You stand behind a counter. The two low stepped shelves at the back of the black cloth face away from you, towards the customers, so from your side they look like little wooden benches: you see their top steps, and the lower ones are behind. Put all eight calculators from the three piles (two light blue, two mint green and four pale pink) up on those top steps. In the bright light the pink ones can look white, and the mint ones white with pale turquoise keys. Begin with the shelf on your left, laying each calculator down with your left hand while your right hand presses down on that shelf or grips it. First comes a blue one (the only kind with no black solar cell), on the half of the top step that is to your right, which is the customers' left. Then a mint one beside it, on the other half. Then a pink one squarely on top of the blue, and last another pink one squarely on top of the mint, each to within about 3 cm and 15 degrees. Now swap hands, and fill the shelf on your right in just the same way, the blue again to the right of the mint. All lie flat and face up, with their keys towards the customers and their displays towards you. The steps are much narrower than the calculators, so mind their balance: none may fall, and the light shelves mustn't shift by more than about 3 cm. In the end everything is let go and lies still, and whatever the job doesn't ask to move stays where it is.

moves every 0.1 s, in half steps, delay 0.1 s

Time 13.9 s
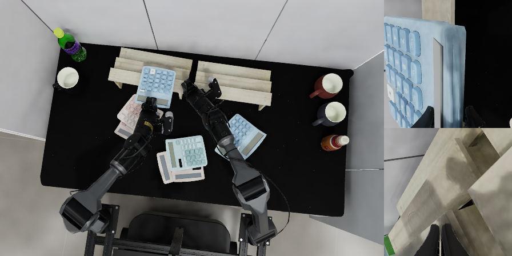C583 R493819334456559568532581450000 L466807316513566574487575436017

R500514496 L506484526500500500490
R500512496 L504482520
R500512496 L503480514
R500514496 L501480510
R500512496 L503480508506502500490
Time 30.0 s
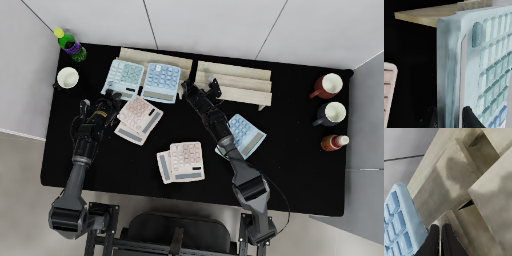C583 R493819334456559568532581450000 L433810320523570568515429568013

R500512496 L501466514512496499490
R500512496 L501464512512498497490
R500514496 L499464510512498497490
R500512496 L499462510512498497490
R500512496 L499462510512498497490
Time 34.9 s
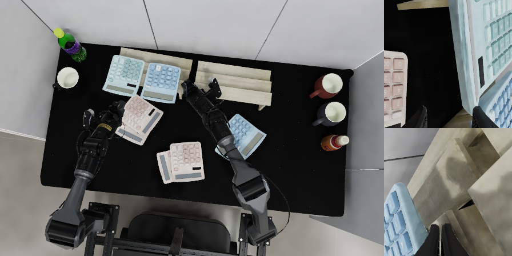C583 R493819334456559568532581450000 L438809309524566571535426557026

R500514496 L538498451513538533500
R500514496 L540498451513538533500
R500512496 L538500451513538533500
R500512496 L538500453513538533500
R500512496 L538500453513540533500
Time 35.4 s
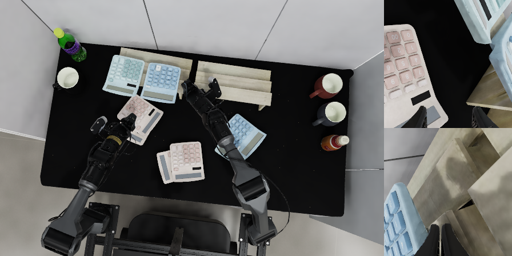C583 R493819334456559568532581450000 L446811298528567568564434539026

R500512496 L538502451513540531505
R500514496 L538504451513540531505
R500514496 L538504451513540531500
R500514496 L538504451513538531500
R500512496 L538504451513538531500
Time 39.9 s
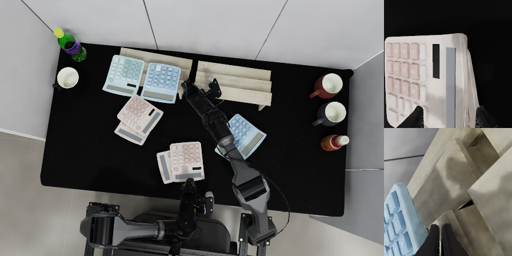C583 R493819334456559568532581450000 L499830242509579561501561421030

R500514496
R500514496 L505518512
R500512496 L508532519
R500512496 L512538525500498500500
R500514496 L512534525
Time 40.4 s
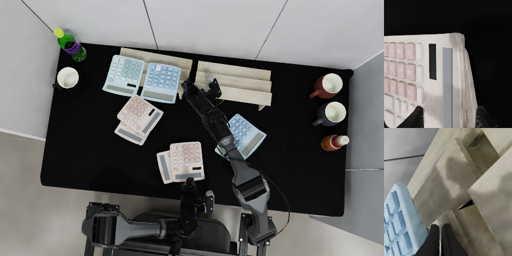C583 R493819334456559568532581450000 L499834243507579560501561420030

R500512496 L508530521
R500512496 L505524518
R500512496 L505520516500498498500
R500514496 L503520514
R500514496 L503520512
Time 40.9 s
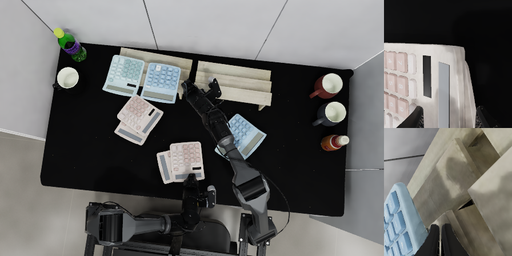C583 R493819334456559568532581450000 L500839247505580560501560420030

R500512496 L505518510
R500514496 L503514508
R500514496 L500510506
R500512496 L500508502
R500514496 L500506502500500498470
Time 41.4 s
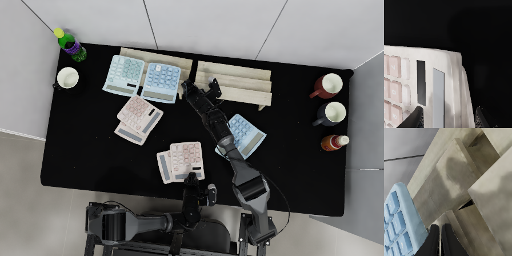C583 R493819334456559568532581450000 L501841247506580560502560420030

R500514496 L500506502500500498470
R500512496 L500504502500500498485
R500512496 L500504502500500498486
R500514496 L500504502500500498486
R500512496 L500504502500500498486
R500512496 L500504502
R500512496 L498504502
R500512496 L498504502
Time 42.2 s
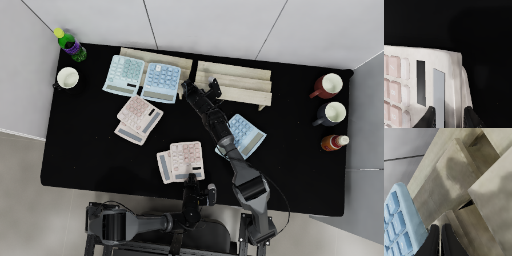C583 R493819334456559568532581450000 L501841248506579561502561421015

R500512496
R500512496
R500514496
R500514496
R500514496
R500512496
R500512496 L498492500
R500512496 L498482500
R500512496 L478456520496510494490
R500514496 L459430539493518491490
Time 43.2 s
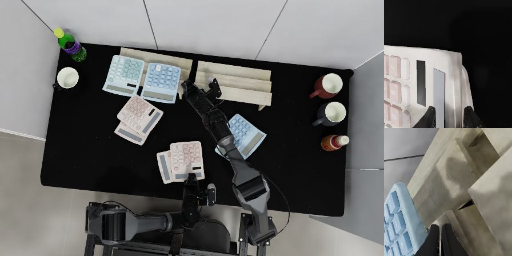C583 R493819334456559568532581450000 L500840248508580559502559419015

R500512496 L444404557493522489490
R500512496 L443388565495522488490
R500514496 L447378562497520488490
R500512496 L451374560499520490490
R500512496 L450372554501518492490
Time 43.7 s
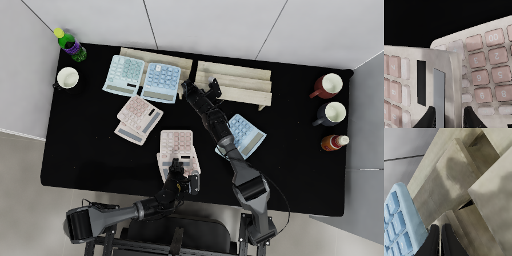C583 R493819334456559568532581450000 L487822260519583552499553415015

R500512496 L450368554505518492490
R500512496 L444370553509514493490
R500514496 L438376553512512495490
R500514496 L440388551514510497490
R500514496 L444398549516510497490
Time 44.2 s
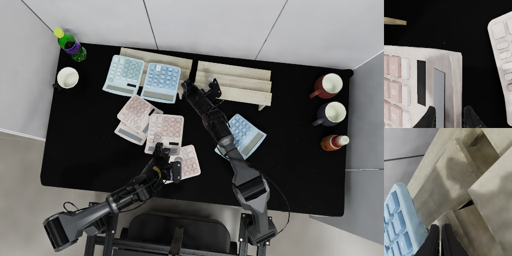C583 R493819334456559568532581450000 L476801272528581552496555416015

R500512496 L452412548514508499490
R500512496 L460422549514508499490
R500514496 L466436555510508501490
R500514496 L473448560508510503490
R500512496 L482464572504510506490
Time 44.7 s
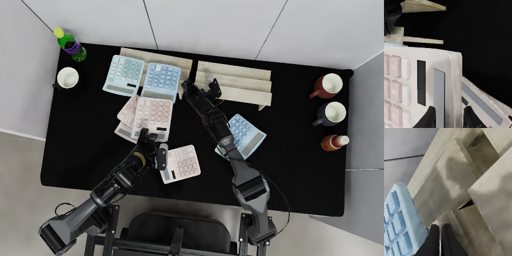C583 R493819334456559568532581450000 L467790283529578555495559419015

R500512496 L488478579502510506490
R500512496 L494482555502508506490
R500514496 L500488554502508504490
R500512496 L505490562502510504490
R500512496 L508492572502510504490
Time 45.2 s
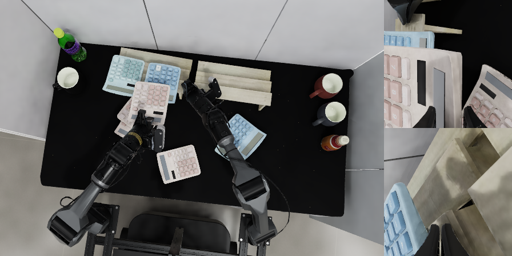C583 R493819334456559568532581450000 L466791297528580552491557418015

R500512496 L512500575502510506490
R500514496 L516502569502508506490
R500514496 L517502561502506506490
R500512496 L516498551502506504490
R500514496 L511488531504506504490
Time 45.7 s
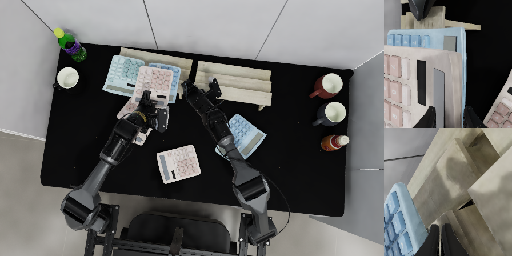C583 R493819334456559568532581450000 L468797312526583550487554417015

R500512496 L510484525504506502490
R500512496 L510484523504506502490
R500514496 L510484523506506502490
R500512496 L507486517506504502490
R500512496 L507484515506504502490
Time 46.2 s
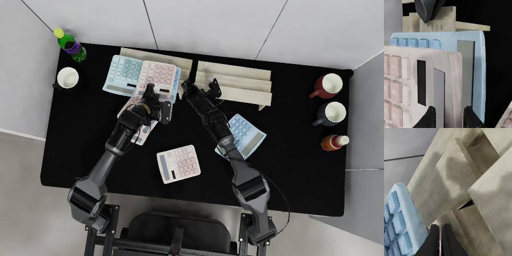C583 R493819334456559568532581450000 L470799316525584549486553416015

R500512496 L507480517506504502490
R500512496 L507478517506504502490
R500512496 L505480518506504502490
R500512496 L503478512506504502490
R500512496 L500476506506506502490
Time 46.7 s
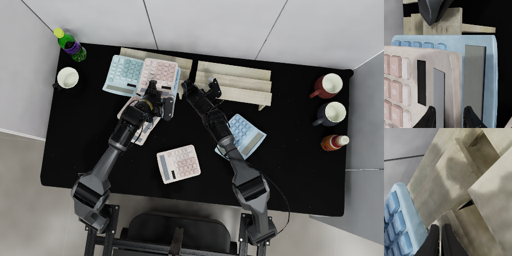C583 R493819334456559568532581450000 L471801320525584548486553416015

R500512496 L502474502506506502490
R500514496 L502472502506506502490
R500514496 L502472500506504500490
R500512496 L502474500506504500490
R500512496 L502478500504504500490
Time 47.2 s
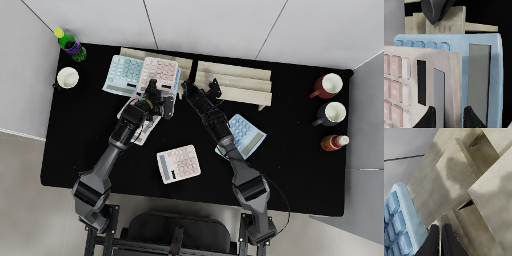C583 R493819334456559568532581450000 L471800320525584549485553417015

R500514496 L500482500
R500512496 L500486498
R500512496 L500494498
R500512496 L500496498
R500512496
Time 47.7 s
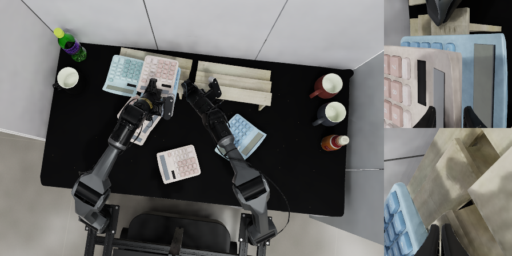C583 R493819334456559568532581450000 L471798320526583549484554418015

R500514496
R500512496
R500512496
R500514496
R500512496 L508516501
R500514496 L516528503502500500490
R500514496 L516532505
R500512496 L516534505504498498490
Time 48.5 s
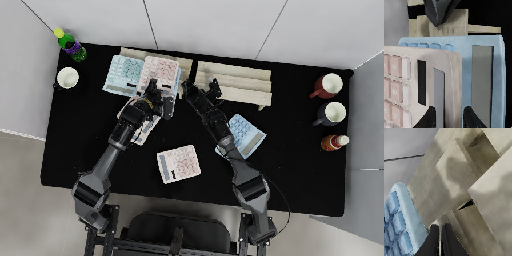C583 R493819334456559568532581450000 L472800320526583549484554417015

R500512496 L510530505
R500512496 L508528505
R500512496 L506520506
R500512496 L506518506504500498490
R500512496 L504518504
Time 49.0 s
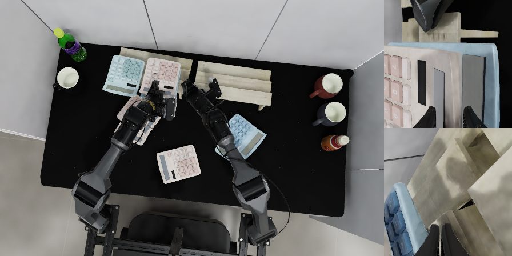C583 R493819334456559568532581450000 L473805321526582550485555418015

R500514496 L504518502
R500512496 L502512504
R500512496 L502508504
R500512496 L502506504
R500514496 L502504502
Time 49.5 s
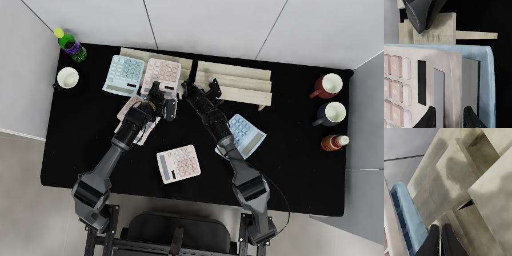C583 R493819334456559568532581450000 L473808321527582551485556418015

R500514496 L500504502502500498514
R500512496 L500504502502500498509
R500514496 L500506502502500500506
R500512496 L500512498
R500512496 L500514498
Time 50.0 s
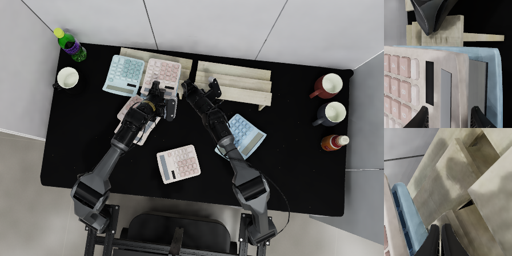C583 R493819334456559568532581450000 L474807321528580552485558420024

R500512496 L498510498
R500514496 L500506500
R500512496 L500506500
R500512496 L500504500
R500512496
R500514496
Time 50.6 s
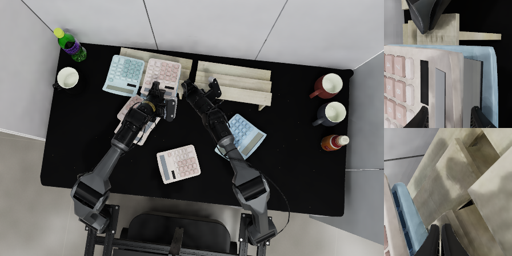C583 R493819334456559568532581450000 L473807321528581552485557419024

R500512496
R500512496
R500512496
R500512496 L498494494
R500514496 L495486488
R500514496 L488466475498498498500
R500514496 L481446459
R500512496 L480450445489488489500
R500512496 L483464435480478480500
R500512496 L487488435472470474500
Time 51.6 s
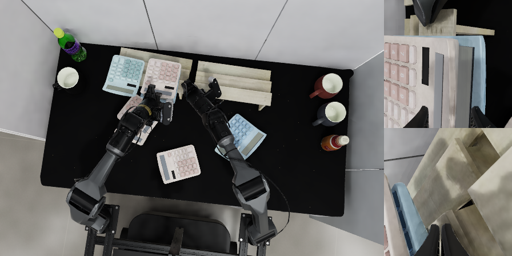C583 R493819334456559568532581450000 L470801315528582551493554416024

R500514496 L491502437470468472500
R500514496 L493510440470468472500
R500512496 L494514444468468472500
R500512496 L492518446468468472500
R500512496 L494520446468468474500
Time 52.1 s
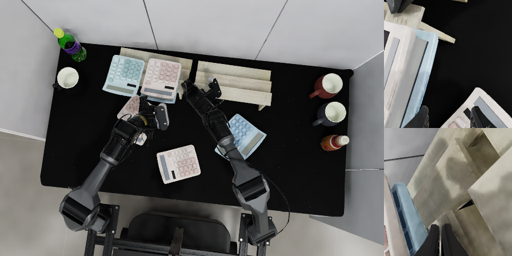C583 R493819334456559568532581450000 L469805303532586539520534408024

R500512496 L492520448468466474505
R500512496 L494520448468466474505
R500512496 L494520448468466474505
R500514496 L494520450468466474500
R500512496 L496518452470466474500
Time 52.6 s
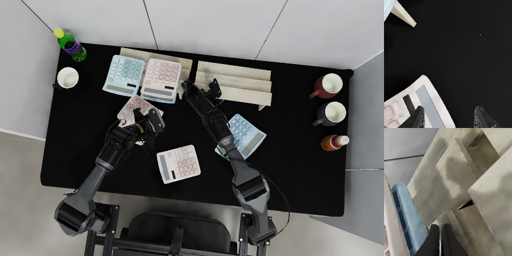C583 R493819334456559568532581450000 L467811292537588528545509411030

R500512496 L496518454470466474500
R500514496 L498516456472466474500
R500514496 L498516456472464474500
R500512496 L500516456472464474500
R500514496 L501518458472464474500
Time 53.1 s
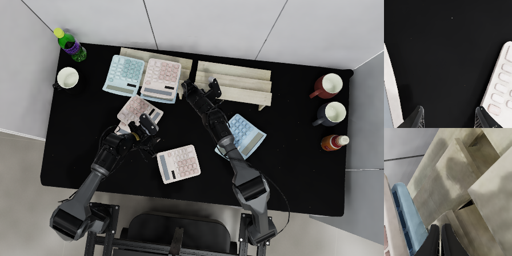C583 R493819334456559568532581450000 L466817282545588518565482426030

R500512496 L501518458470466476500
R500512496 L501518458470466476500
R500512496 L501518458470464476500
R500512496 L501518460472464476500
R500512496 L501516460472464476500
